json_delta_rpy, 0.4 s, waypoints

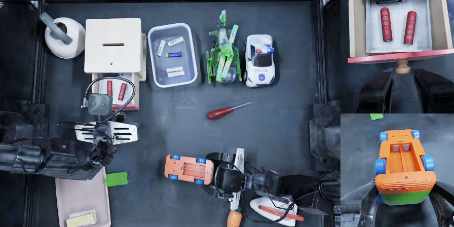R -92 -71 46, 13 82 -55, 99 -16 0, 60. L 58 164 56, 57 -1 -82, -1 -100 1, 24. Camera -11 -10 749, 11 4 -99, 1 -100 -4

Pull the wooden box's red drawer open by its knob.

{"right": {"position": {"x": -0.1, "y": -0.1, "z": 0.2}, "grip": 0.29}, "left": {"position": {"x": -5.7, "y": -0.3, "z": -1.2}, "rotation": {"roll": -0.2, "pitch": 0.4, "yaw": 0.2}, "grip": 0.01}}
